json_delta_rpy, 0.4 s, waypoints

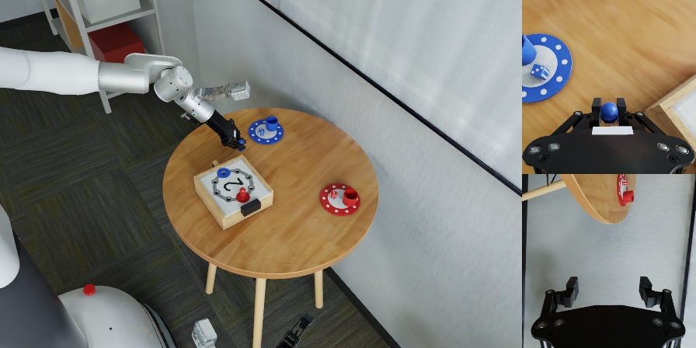R 453 -399 114, 85 35 -39, 38 9 92, 65. L 629 144 56, 54 -33 -78, -52 -85 1, 15. Camera 223 -614 911, 35 56 -75, 86 -51 2

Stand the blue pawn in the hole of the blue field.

{"right": {"position": {"x": 0.1, "y": 0.0, "z": 0.2}, "grip": 0.95}, "left": {"position": {"x": -44.3, "y": -37.0, "z": 61.0}, "rotation": {"roll": 0.0, "pitch": -0.3, "yaw": -14.0}, "grip": 0.00}}
